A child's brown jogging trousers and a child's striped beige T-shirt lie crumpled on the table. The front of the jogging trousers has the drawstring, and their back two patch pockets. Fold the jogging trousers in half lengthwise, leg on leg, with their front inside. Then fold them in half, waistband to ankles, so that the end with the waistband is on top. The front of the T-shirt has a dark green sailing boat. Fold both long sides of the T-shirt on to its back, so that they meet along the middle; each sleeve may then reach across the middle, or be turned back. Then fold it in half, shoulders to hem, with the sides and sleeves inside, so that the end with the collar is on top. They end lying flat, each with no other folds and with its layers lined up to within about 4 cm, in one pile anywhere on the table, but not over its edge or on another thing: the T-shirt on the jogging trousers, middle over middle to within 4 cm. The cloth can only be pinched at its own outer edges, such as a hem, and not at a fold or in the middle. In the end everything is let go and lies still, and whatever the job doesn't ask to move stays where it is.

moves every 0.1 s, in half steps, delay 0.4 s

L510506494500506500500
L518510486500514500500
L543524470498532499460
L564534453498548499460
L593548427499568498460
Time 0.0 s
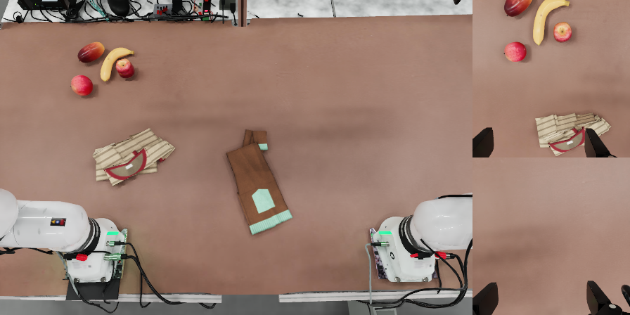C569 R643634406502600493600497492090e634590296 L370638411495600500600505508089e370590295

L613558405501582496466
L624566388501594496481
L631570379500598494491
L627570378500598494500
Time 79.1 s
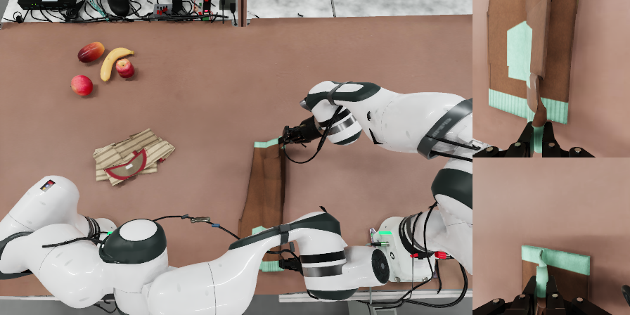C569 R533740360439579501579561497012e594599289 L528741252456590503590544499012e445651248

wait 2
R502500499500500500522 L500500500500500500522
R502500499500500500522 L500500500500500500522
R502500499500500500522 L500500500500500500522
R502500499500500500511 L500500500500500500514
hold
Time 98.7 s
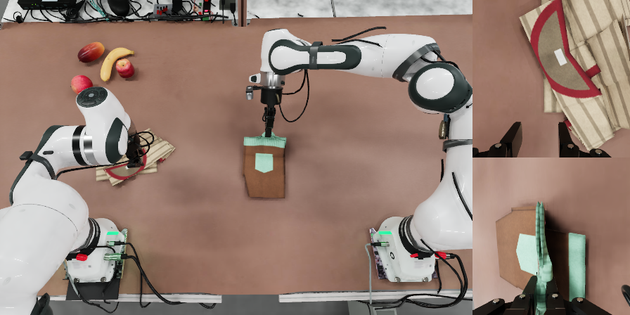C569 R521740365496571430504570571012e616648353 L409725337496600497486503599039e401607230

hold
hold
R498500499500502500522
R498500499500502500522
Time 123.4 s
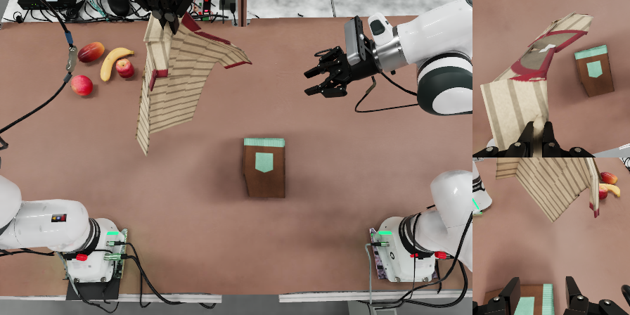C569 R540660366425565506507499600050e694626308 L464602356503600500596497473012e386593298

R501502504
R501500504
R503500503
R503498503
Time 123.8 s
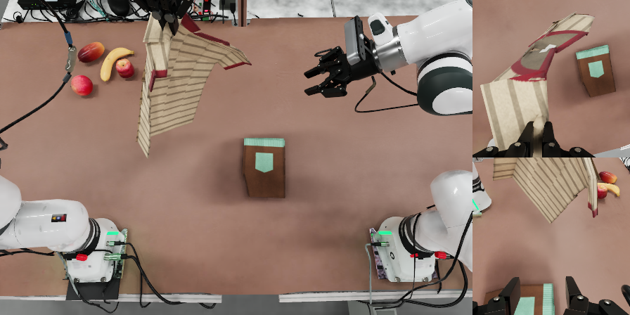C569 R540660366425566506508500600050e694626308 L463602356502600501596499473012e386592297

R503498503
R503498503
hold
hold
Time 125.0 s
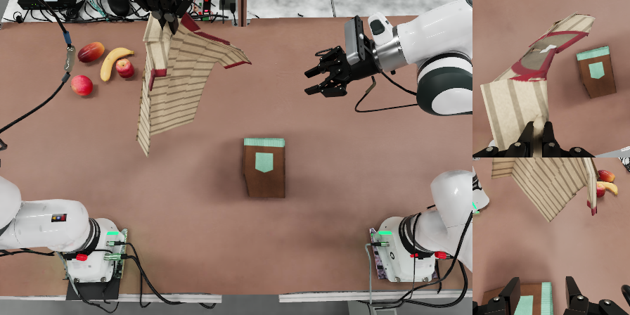C569 R540660366425566507509499600050e694625308 L463602357502600501596499473012e386592297

hold
hold
hold
hold
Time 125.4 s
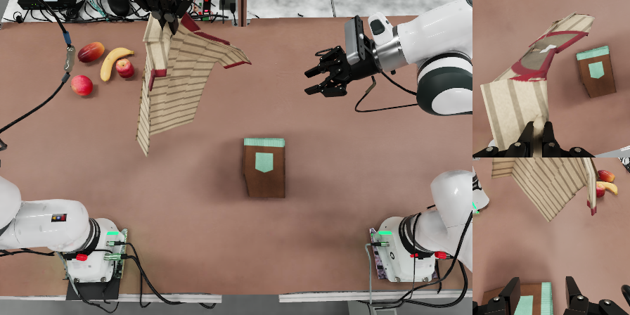C569 R540660366425566507509499600050e694625308 L463602357502600501596498473012e386592297

hold
hold
hold
hold
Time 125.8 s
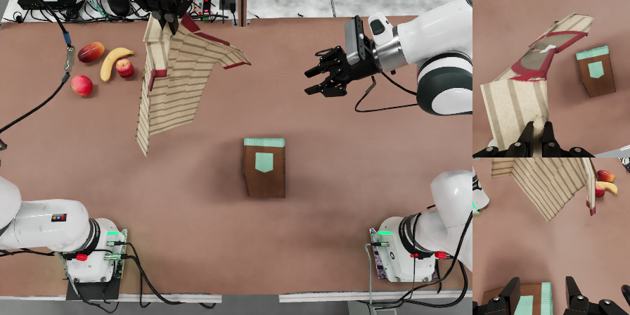C569 R540660366425566507509499600050e694625308 L463602357502600501596498473012e386592297

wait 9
R490498506
R480498511
R456498528499498502500
R431498544
R408500561499498504500
R393498571
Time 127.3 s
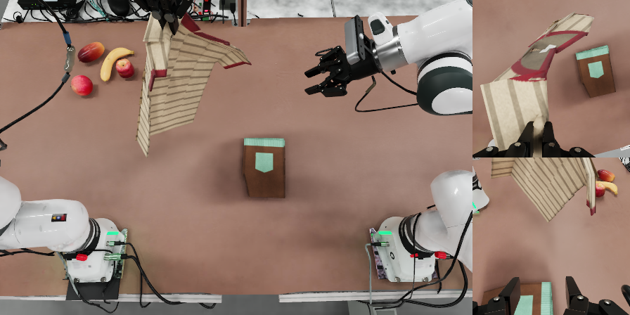C569 R540660367425566507509499600050e692625309 L464602357502600501596498473012e386592297

R384498579501500504500
R381498585501500504500
R385500584
R390502581501500504500
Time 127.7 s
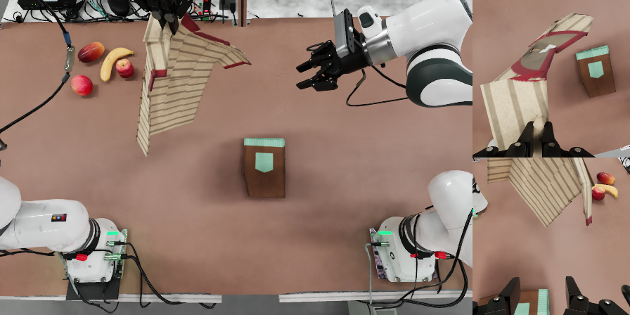C569 R531659373425566505507500600050e685623317 L464602357502600501596498473012e386592297

R404512568
R418520555
R434532539
R448540526
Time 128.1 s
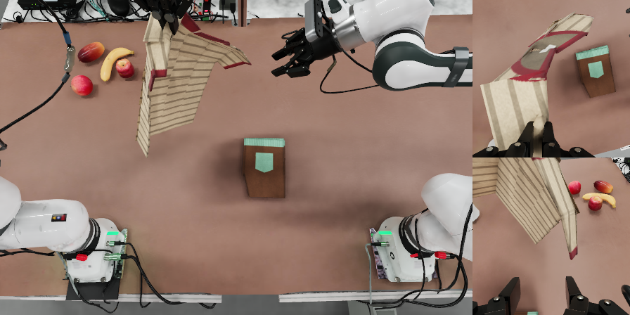C569 R514658383424565505507500600050e671620328 L464602357502600501596498473012e386592297

R456544518
R462546513
R470542511
R477536509
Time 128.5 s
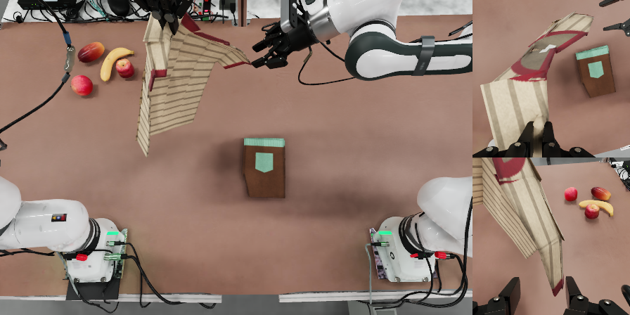C569 R503660389423564505507500600050e659620335 L464602357502600501596498473012e386592297

R487530509
R494524507
R498522506502500501460
R498522506502500501460
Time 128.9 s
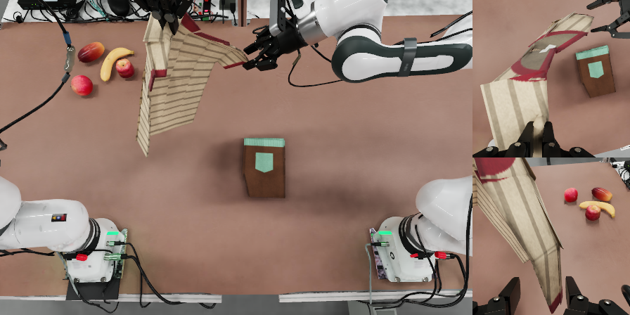C569 R498663389423564505507500600050e655620337 L464602357502600501596498473012e386592297

R499524504502500501460
R499526504500500500469
R499524502500500500486
R499516498500500500488
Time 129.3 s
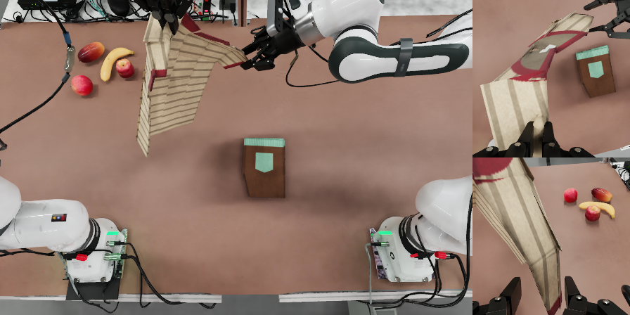C569 R497663390423563506507500600031e653620337 L464602357502600501596498473012e386592297

R500508494498500501488
R500504492498500499488
R502502494
R503500497
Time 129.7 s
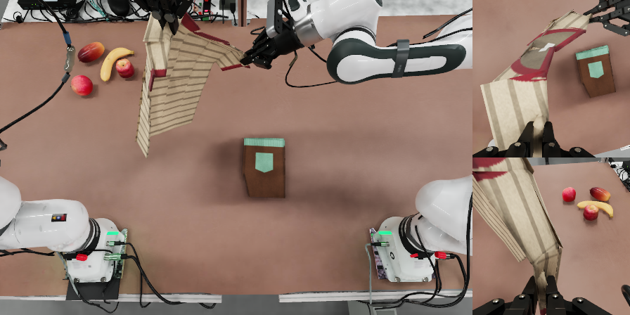C569 R497666391423563506507499600012e653620338 L464602357502600501596498473012e386592297

hold
hold
hold
hold
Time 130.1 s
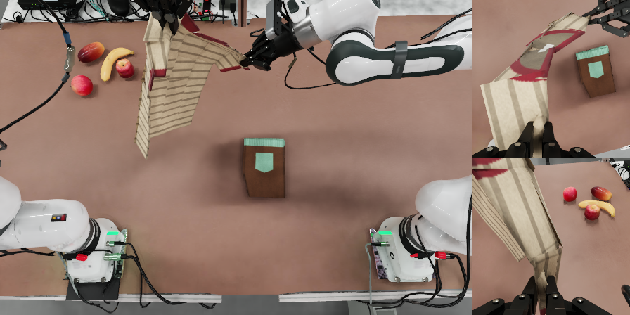C569 R497666390423563506507500600012e653620338 L464602357502600501596498473012e386592297

hold
hold
hold
hold
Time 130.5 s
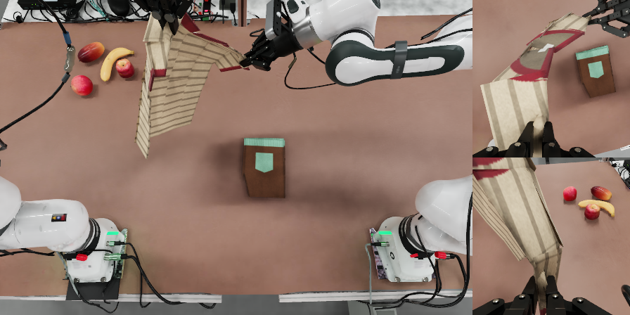C569 R497666390423564506507500600012e653620337 L464602357502600501596498473012e386592297

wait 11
R503500497 L501500496498502499490
R504498493 L502502494
R511496480497498497490 L503504488496508499490
R518494472496498493490 L505508483497510497490
R528490458494498490490 L507512473495516495490
R536486449493498488490 L504514470497520495490
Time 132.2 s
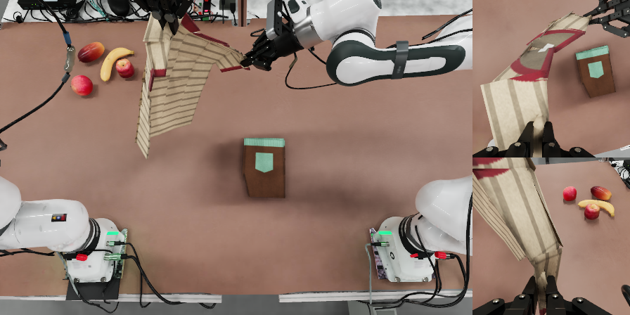C569 R497666390423563506507500600012e653619337 L464602357502600501596498473012e386592297

R546484435492498483490 L501518463499524496490
R554482427491500479490 L501520457501528496490
R564478411490500475490 L503524447499532496490
R571474401489500472490 L505528439500536494490
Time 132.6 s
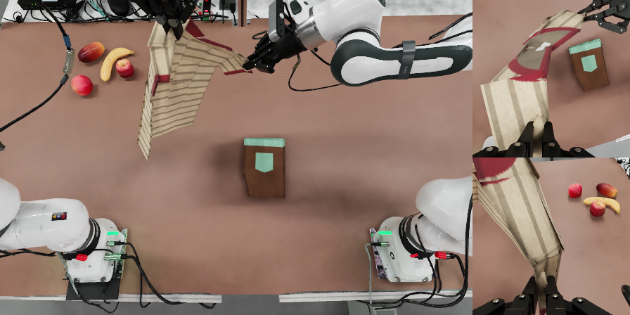C569 R500665385425566502504501600012e656618335 L466604353506600496594493468012e385591294

R580472391487500470490 L507530432499540489490
R583470387488500468490 L510532428499542487490
R585466388488500468490 L509532426500544485490
R583464387487502470490 L512532421498544483490
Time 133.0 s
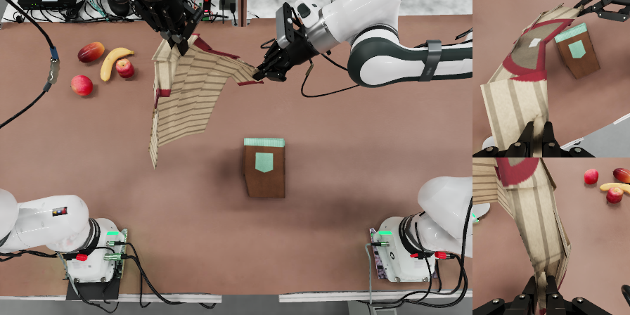C569 R509661371432573495501507600012e663615329 L469607344509599490588487454012e385590284

R583458389487502472490 L516532415499546481490
R583456389486500474490 L518530414497546479490
R583450389484500475490 L519530412498548477490
R583446387483498477490 L519530410498548475490
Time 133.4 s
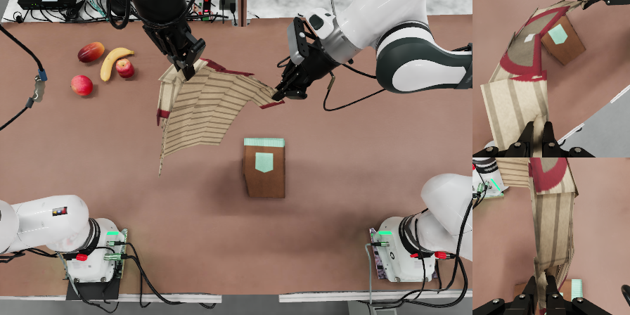C569 R522657351447584488499514599012e669611320 L472612334513598483575479438012e386589272

R585442388483498477490 L517528409499548473490
R587440386483498479490 L518528408499546473490
R587440388483500479490 L516528405499546473490
R586438390483500479490 L516528405499546471490
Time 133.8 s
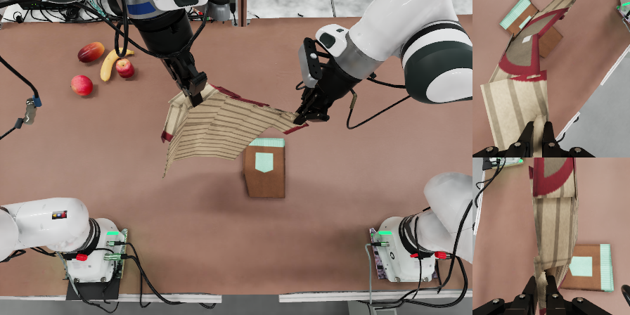C569 R534654331463591480499521598012e673609313 L476618322518595476558470424012e385590262

R585440396482500481490e526526511 L516526405499546471490
R582440399484500481490e523526516 L516524407500544469490
R573444411486500484490 L514520415499540471490
R564446420485500486490 L512516422501536473490e459510458
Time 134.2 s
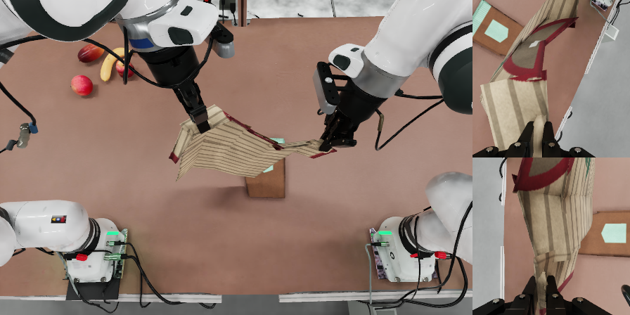C569 R546648310479593471499529596012e676609310 L479623310523592469537462415012e383591254

R552450435488500491490 L507510432500532477490
R546454444487502493490 L506506437499530479490
R538458458491502496490e506530541 L504500445499526481490
R531460467491502496490e505532545 L504498452501522482490
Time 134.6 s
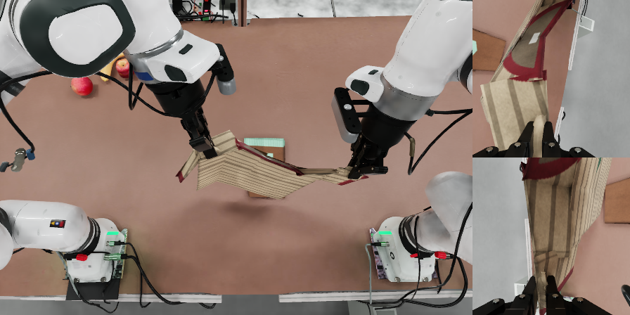C569 R558643294492593464501536593012e678610309 L483628300527589463516458411012e380592248

R524462477492502500490 L502494459502518486490
R518464486491502502490 L499492463501514488490
R513468499495504505490 L498488468501512490490
R509470506495504505490 L497486472501510490490
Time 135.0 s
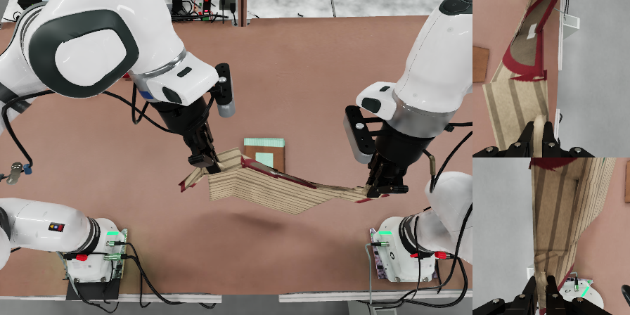C569 R564641285500592461503539592012e678610309 L484631294529586459504456410012e377593245

R506472508497504505490 L496484476503508490490
R504472507497504505490 L496484476502508492490
R504472509497506505490 L496484476502508492490
R504472509496506507490 L496484474502508492490
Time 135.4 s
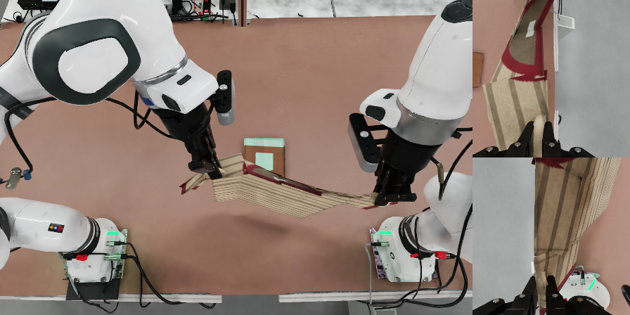C569 R566640282502592460503540592012e678611311 L485632292529586458500456410012e377593245

R502472509496504507490e505524530 L495486478502506494490
R502478509497502505490 L496492484
R499488510 L498498493
R497498512
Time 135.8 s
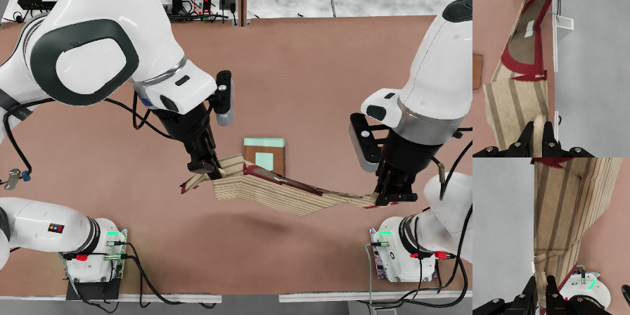C569 R566639282501591459504541591012e678612312 L485631291530585458498456410012e376593244

R495506511
R494508509506500500490 L503502503
R495506505 L503500503
R497504503 L503498503
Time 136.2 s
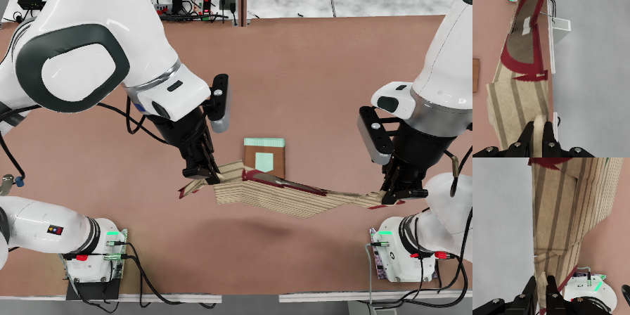C569 R567636282498590456503544590012e679615315 L484630289531585458496457410012e374594242

R498502501 L503498503
L503498503
L503498503
L503498503
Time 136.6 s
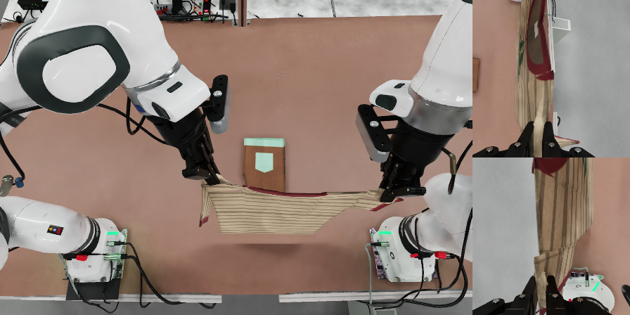C569 R567636283498590457503543590012e679615316 L484630289531585458496457410012e374594242

R498502501 L503498503
R498502501 L503498503
R497502503
hold
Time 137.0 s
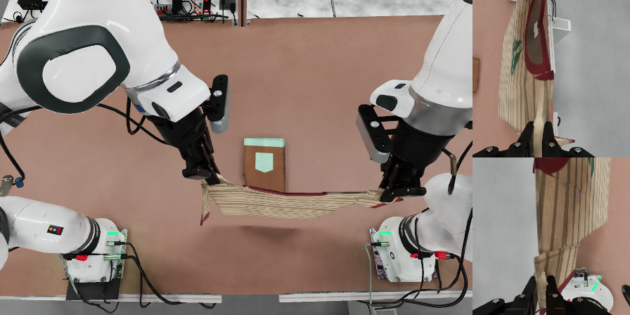C569 R567636283498591458503542591012e679615316 L484630289531585458496457410012e374594242

hold
hold
hold
hold
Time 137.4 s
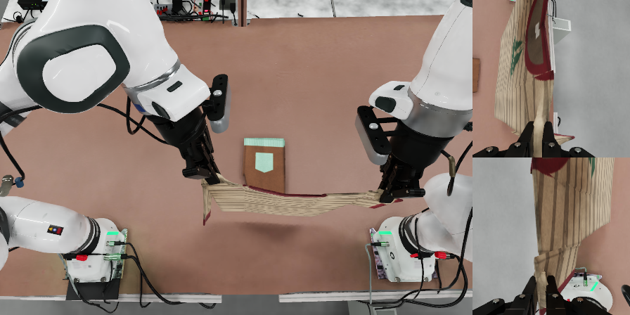C569 R566637283499591458503542591012e678614315 L484630289531585458496457410012e374594242

hold
hold
hold
hold
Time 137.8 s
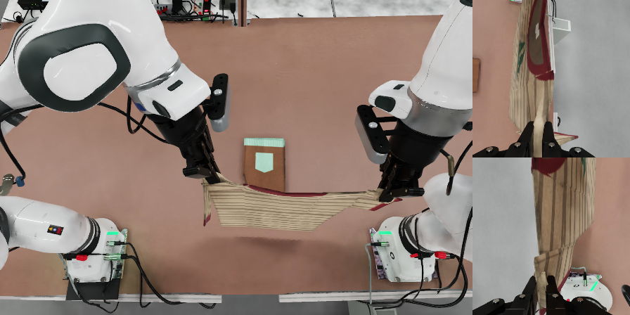C569 R566637283498591459504542591012e678614315 L484630289531585458496457410012e374594243

hold
hold
hold
hold
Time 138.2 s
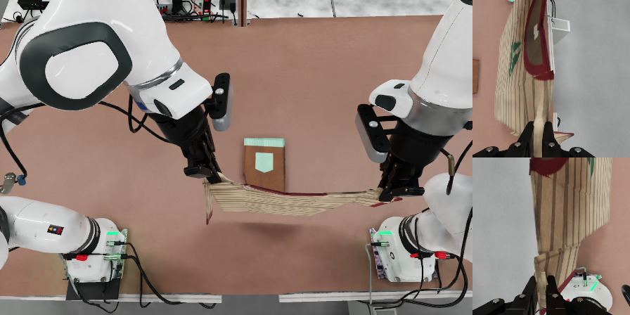C569 R566637283498591459504541591012e678614315 L485630290531585458496457410012e375593243

hold
hold
hold
hold
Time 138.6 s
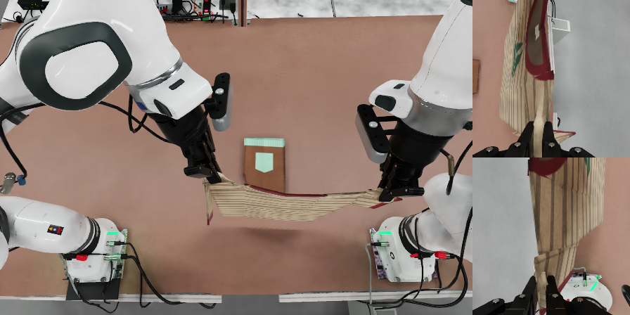C569 R566637283498591459504541591012e678614315 L485630290531585458496457410012e375593243

hold
hold
hold
hold
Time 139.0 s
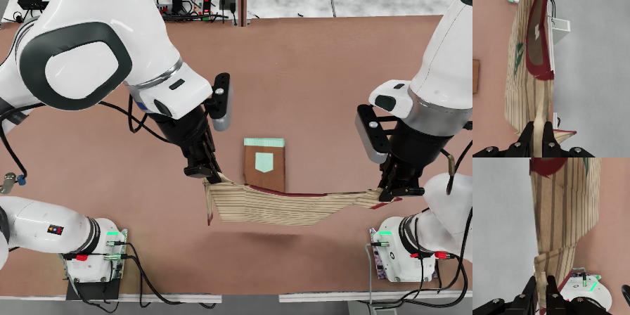C569 R566637283498591459503541591012e678614315 L485630289531585458496457410012e375593243

hold
hold
hold
hold
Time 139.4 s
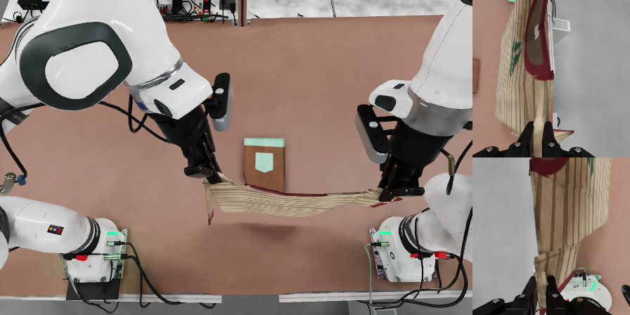C569 R566637283498591459503541591012e678614315 L485630289531585458496457410012e375593243

hold
hold
hold
hold
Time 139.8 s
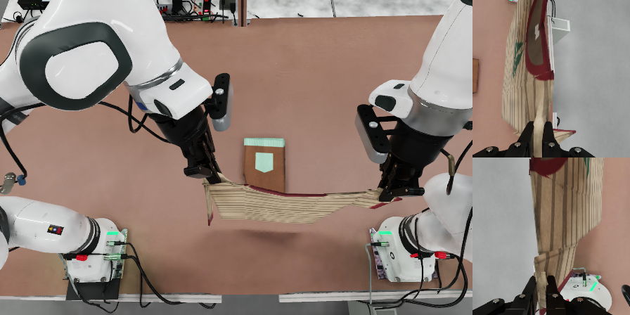C569 R566637283498591459503541591012e678614315 L484630289531585458496457410012e375593243

hold
hold
hold
hold
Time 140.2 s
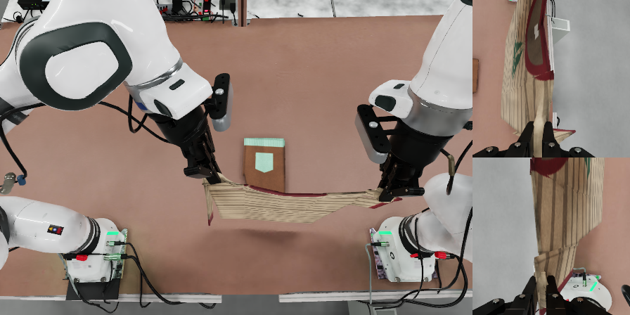C569 R566637283498591459503541591012e678614315 L484630289531585458496457410012e375593243

hold
hold
hold
hold
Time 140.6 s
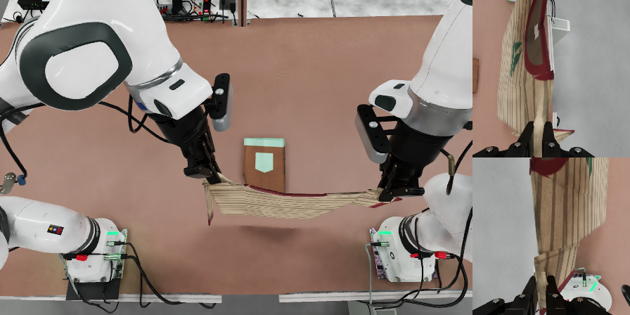C569 R566637283498591459503541591012e678614315 L484630289531585458496457410012e375593243

hold
hold
hold
hold
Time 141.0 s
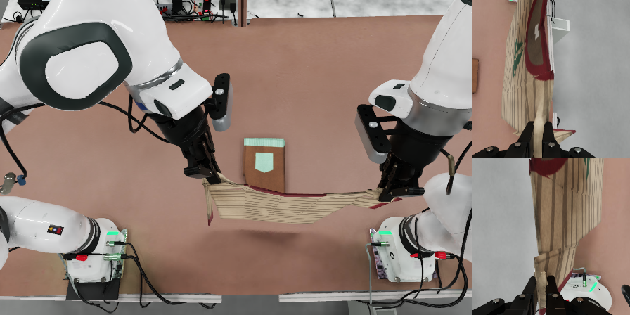C569 R566637283498591459503541591012e678614315 L484630289531585458496457410012e375593243

hold
hold
hold
hold
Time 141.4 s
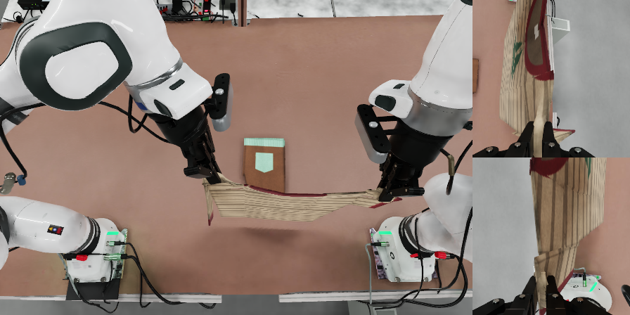C569 R566637283498591459503541591012e678614315 L484630289531585458496457410012e375593243

hold
hold
hold
hold
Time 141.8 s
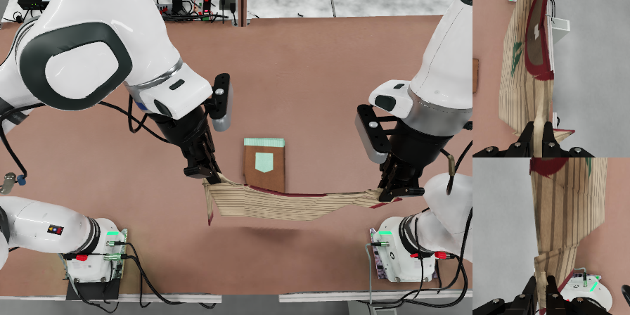C569 R566636283498591458503542591012e678614315 L484630289531585458496457410012e375594243

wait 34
R498496499499500496490 L498504499499500498490
R496492499 L496506499499500496490
R490482499499500487490 L494514498499500489490
R485472500500500484490 L493520496499502481490
R479456503501500473490e414446506 L491528494499502471490
R473442501501498465490e387434504 L492534490497502462490
R465428499501498457490 L491544487498500454490
R459418500502500451490 L489550487499498450490
R456416501505500450490 L489552487499498450490
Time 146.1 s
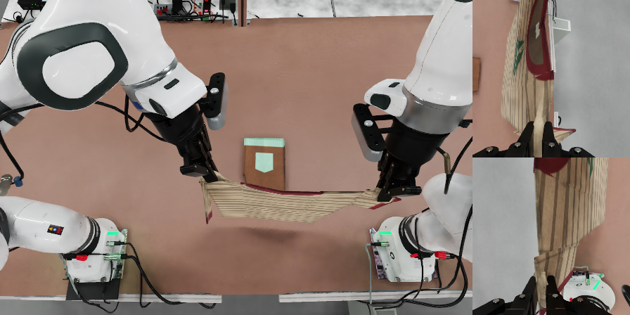C569 R564635283502590457506543590012e673610314 L482632291533584457494457410012e373595240

R458418502506502452490 L489550487499498450490
R464428503507502458490 L491540487499498456490
R472438505507502465490 L495532488499496463490
R484452506507504475490 L501520490499496473490
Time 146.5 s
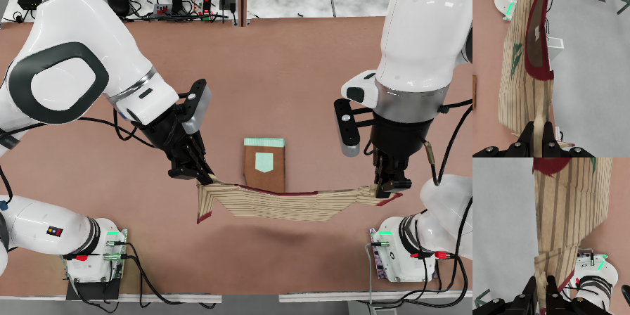C569 R560626283520587455512544589012e657601312 L479638290548575455485457411012e368599233

R496466507506502485490 L506508491499498481490
R510484509503502495490 L515494491500498492490
R523498508501500502490 L520484493501498498490
R533514509501500513490 L526474494500498508490
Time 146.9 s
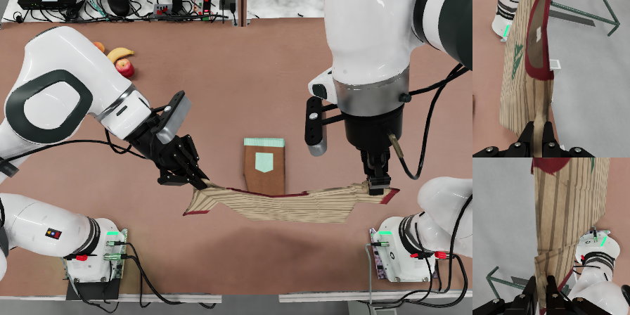C569 R553618282535583456519540590012e640594305 L476644290560566455478460411012e363603226

R541530509501500521490 L531466493500498516490
R551548511503500528490 L533462494499500527490
R561558512502500533490 L534460496498502532490
R565568511503498538490 L536458503497502536490
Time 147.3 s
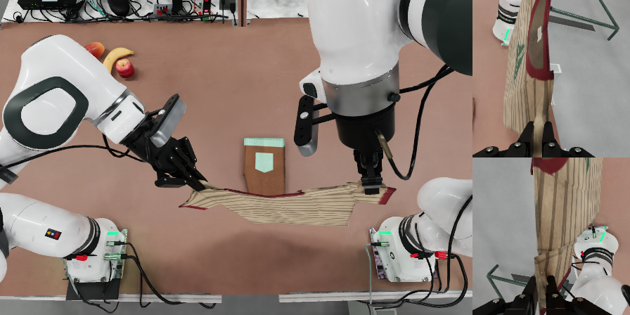C569 R552617282535583457520539590012e638593303 L476643290561566456478460411012e362604224

R568572509502498540490 L539454510494502538490
R564572506502498540490 L540456512492504537490
R561570503503498538490e640604567 L540456512493504535490
R553562503504500532490e619600560 L536462511492504529490
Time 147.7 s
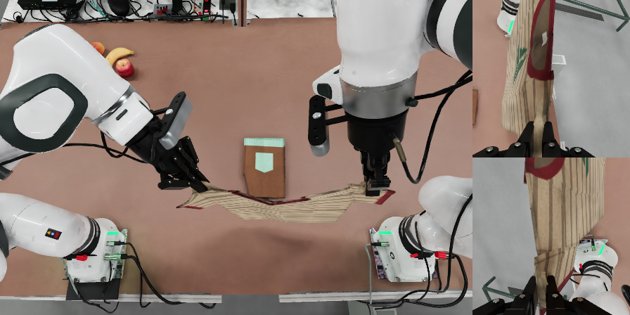C569 R555623283523587457516541590012e649597308 L478638288553575460486461409012e364603226

R545556501505500528490 L533466509492504525490
R535544501505500522490 L527472507491504518490
R526534503506502518490 L524478504493504513490
R519524505507502512490 L520486503494504509490
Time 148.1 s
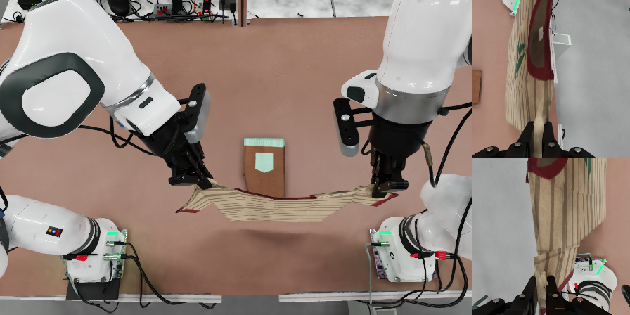C569 R561631283509589456508543590012e666605314 L481633288539583460494459409012e370598233

R513518505508502508490 L518490503495504505490
R511514507509502506490 L516494502495504503490
R509514506509502506490 L516494502495504503490
R508512508507502506490 L514496502495504503490
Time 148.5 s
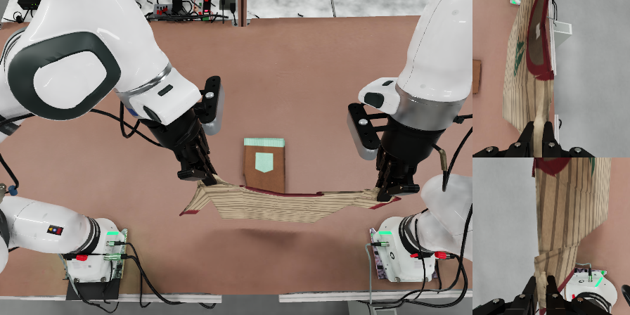C569 R565635283502589455504545589012e674612317 L482630289533585459496458409012e373595239

R509510504505502505490 L514496502
R510506503 L510496503
R508502502 L506496502
hold
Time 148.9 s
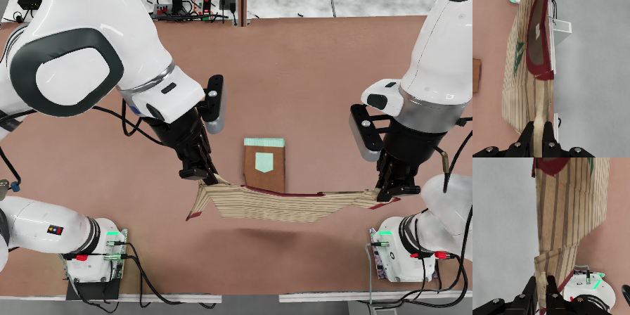C569 R565636283501590457503543590012e675614318 L483630289532585459496458410012e374594241

hold
R497498497 L499502498
R494500498 L497502495
R494500498 L497504497
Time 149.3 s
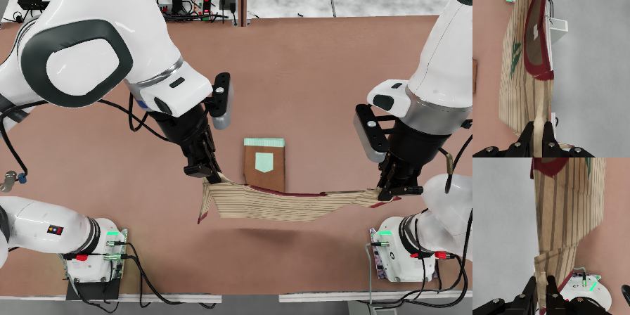C569 R566637284498591458503542591012e677616319 L485629290531584456495455411012e375593244

R494500498 L497502497
R496498499 L496502499
R496498499 L496502499
R496498499
